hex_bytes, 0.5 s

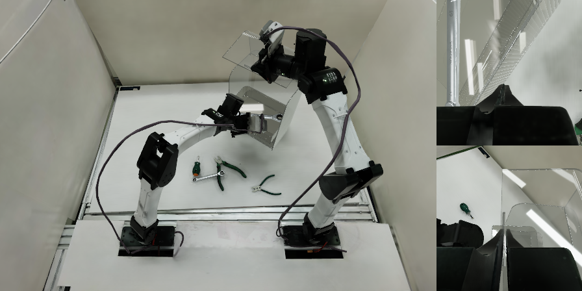R 97 509 599, -73 25 63, 61 -18 77, 3. L 96 824 584, 69 67 26, -3 39 -92, 0. Camera 956, -2 85 53, 100 3 0

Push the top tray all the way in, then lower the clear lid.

800800800800800800FFF8516B091F80180C7FFFFF
